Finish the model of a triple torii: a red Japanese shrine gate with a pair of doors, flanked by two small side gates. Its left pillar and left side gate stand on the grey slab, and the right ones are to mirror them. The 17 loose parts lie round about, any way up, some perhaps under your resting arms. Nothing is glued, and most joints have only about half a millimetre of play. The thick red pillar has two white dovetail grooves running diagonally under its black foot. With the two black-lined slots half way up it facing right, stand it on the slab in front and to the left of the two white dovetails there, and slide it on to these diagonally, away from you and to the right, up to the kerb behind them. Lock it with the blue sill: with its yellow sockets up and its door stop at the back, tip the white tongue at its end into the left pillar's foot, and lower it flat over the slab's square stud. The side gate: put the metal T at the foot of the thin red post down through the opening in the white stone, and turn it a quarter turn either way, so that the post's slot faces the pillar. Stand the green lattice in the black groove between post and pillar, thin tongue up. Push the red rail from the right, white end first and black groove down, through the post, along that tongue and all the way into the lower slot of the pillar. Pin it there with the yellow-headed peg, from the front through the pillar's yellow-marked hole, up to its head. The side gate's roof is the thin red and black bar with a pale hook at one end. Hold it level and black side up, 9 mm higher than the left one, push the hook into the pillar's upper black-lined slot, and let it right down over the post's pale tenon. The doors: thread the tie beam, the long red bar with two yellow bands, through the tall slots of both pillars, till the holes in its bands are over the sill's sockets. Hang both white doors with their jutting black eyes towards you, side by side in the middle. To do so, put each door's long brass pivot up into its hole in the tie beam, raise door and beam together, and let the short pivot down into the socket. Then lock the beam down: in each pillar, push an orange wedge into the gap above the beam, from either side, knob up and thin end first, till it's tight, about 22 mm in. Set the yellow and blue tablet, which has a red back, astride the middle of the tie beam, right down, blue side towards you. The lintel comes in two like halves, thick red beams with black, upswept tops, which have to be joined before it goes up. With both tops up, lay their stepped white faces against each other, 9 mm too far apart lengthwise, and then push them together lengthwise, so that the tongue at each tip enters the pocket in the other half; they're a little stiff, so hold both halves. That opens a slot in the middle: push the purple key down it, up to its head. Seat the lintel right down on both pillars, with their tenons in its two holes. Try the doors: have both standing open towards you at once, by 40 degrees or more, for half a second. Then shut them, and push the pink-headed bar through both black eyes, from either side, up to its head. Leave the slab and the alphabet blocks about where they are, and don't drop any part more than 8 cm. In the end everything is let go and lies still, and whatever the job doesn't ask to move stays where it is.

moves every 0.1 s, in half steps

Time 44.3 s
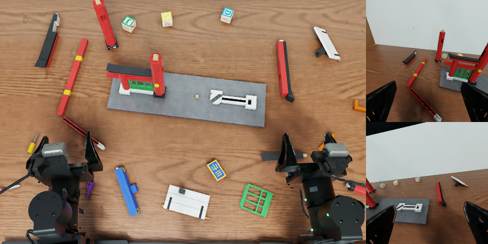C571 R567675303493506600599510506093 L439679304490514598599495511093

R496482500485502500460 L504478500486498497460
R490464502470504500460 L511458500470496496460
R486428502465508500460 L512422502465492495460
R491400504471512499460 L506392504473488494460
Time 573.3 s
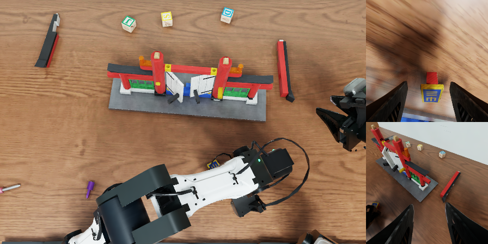C571 R577670318445550568578500563044 L526720289487596524414501449062

L487510501
L494504501
hold
hold
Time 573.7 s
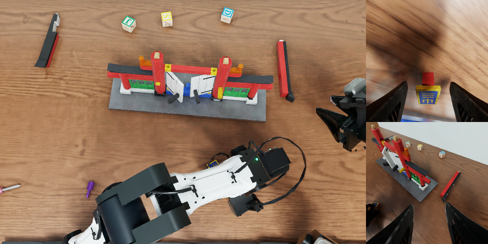C571 R577670318445550568578500563044 L524721289486596523415500448062

hold
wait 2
L500500500502500499460
L500500500502500499460
L500498500500500500475
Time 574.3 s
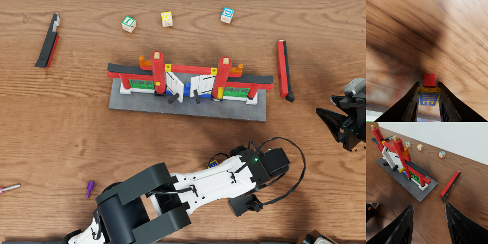C571 R577670318445550568578500563044 L524721289486596523415500448028

L500498500500500500488
L500498500500500500489
L500498500500500500489
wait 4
L500480500
L498464501
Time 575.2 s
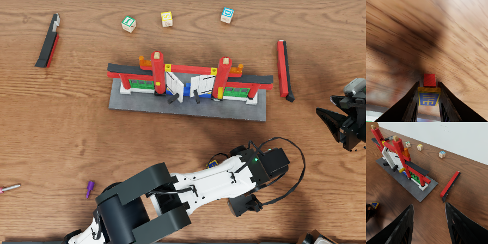C571 R577670318445550568578500563044 L523721289484596522415498448027

L501428506502494490490
L514394518508488477490
L522380532512478462490
L526388541516470450490
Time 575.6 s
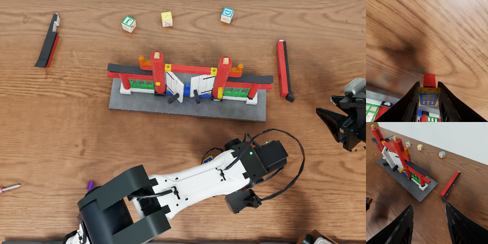C571 R577670318445550568578500563044 L521710291488596524418504443027

L517410539513466449490
L503428533510464452490
L491442525507464456490
L493446525507464456490
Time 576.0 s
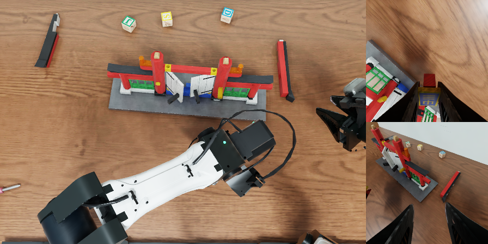C571 R577670318445550568578500563044 L522700298507595531433528431027

L493446525506464454490
L494446527506464454490
L491446525504464455490
L493448525504464455490
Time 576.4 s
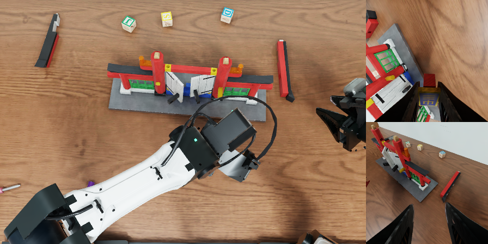C571 R577670318445550568578500563044 L520693304522590539454545423027

L493450525506464452490
L493450525506464452490
L489452526504464453490
L491454525504464453490
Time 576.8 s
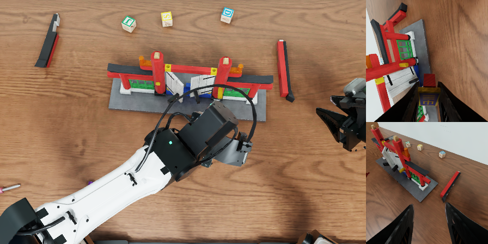C571 R577670318445550568578500563044 L519687309534580549480557420027

L489456526504464453490
L489456526504464455490
L488456527504464455490
L488456527506464452490
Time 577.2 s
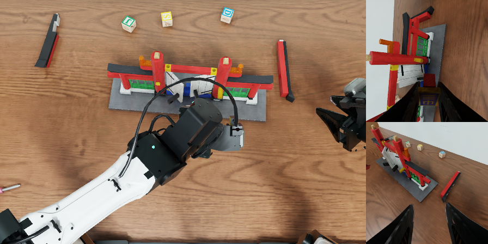C571 R577670318445550568578500563044 L517681315542569559507562422027

L484458529506464452490
L482460529506462454490
L482462529504462455490
L480462530506462454490
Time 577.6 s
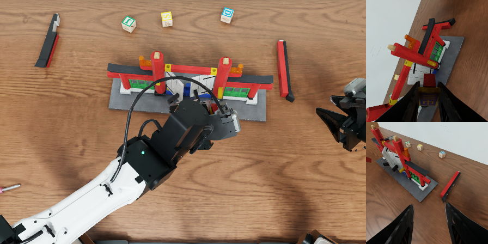C571 R577670318445550568578500563044 L516677320546556569534560428027

L477462534506460454490
L476462534506460454490
L474464535506460452490
L471468534506458452490
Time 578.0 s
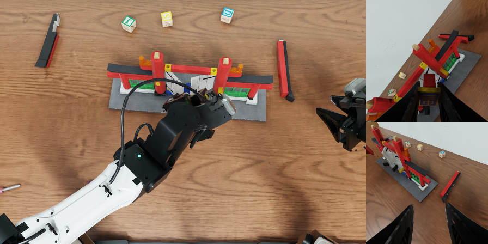C571 R577670318445550568578500563044 L514672325545541579559553439027

L471474534504458455490
L472478536504458455490
L474486535503460455490
L476498534501460456490
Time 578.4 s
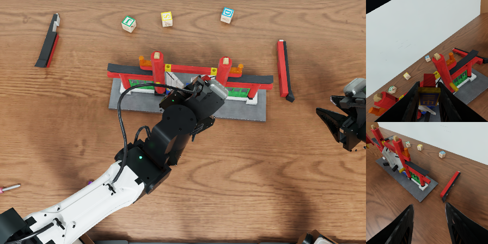C571 R577670318445550568578500563044 L512666331538526589580539454027

L475500533502462458490
L475500533502462458490
L476502530501464461490
L479504527501466462490
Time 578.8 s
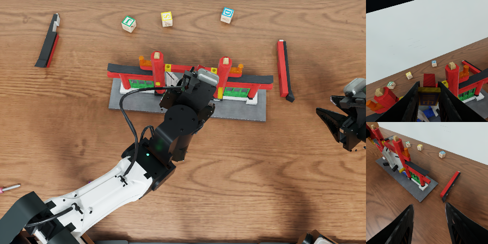C571 R577670318445550568578500563044 L509665336527517595593522469027

L480504524503468466490
L483502522504472468490
L484504524503474471490
L484504524503476472490
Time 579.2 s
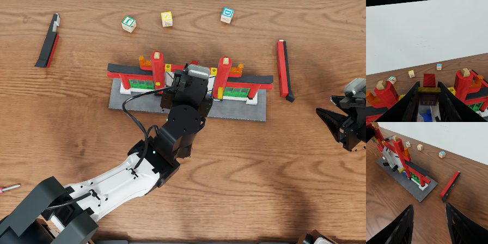C571 R577670318445550568578500563044 L506668339517513598598509482027

L491506524505480476490
L494504522505484481490
L497504519504488485490
L499498518505490487490
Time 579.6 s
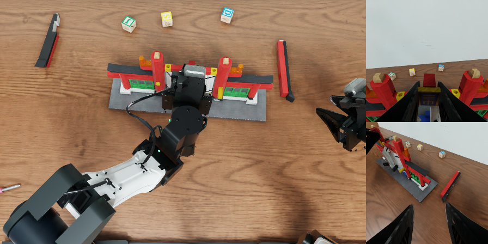C571 R577670318445550568578500563044 L506671341512511599599503488027

L499496518505492487490
L497498519504492489490
L497498519504492489490
L501494517504494489490
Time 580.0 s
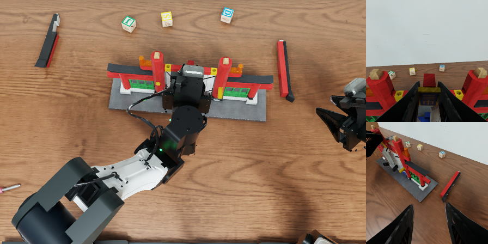C571 R577670318445550568578500563044 L505674343510510599599501490027

L502490514503494492490
L501484513505494491490
L503480512505496491490
L502482510505496491490
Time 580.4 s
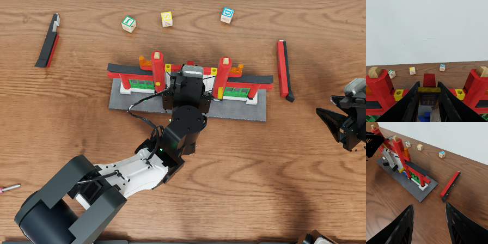C571 R577670318445550568578500563044 L505674343510510599600500490027

L502482510506496493490
L501484508504496494490
L501492506
L499496503
